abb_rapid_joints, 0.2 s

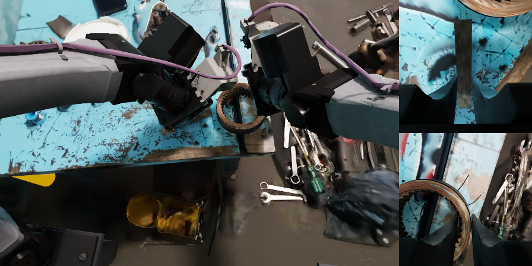R joints 37 104 56 -3 8 7, 348 -76 31, 59 26 -76, 44 -90 4, 17. L joints -37 105 63 -28 8 18, 283 81 24, 19 -32 -93, -84 -54 1, 18. Camera 54 -17 562, 35 10 -93, 12 -99 -6
T_ROB_R: MoveAbsJ [36.7,103.8,56.1,-2.8,8.2,6.6], vmax, fine, tool0;
T_ROB_R: g_MoveTo 16.8;
T_ROB_L: MoveAbsJ [-37.1,104.6,63.2,-28.0,8.2,18.5], vmax, fine, tool0;
T_ROB_L: g_MoveTo 17.7;

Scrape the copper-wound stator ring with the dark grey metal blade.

T_ROB_R: MoveAbsJ [37.1,103.9,55.9,-3.0,6.7,7.0], vmax, fine, tool0;
T_ROB_R: g_MoveTo 0.0;
T_ROB_L: MoveAbsJ [-40.5,98.4,57.7,-24.3,4.2,8.3], vmax, fine, tool0;
T_ROB_L: g_MoveTo 4.0;
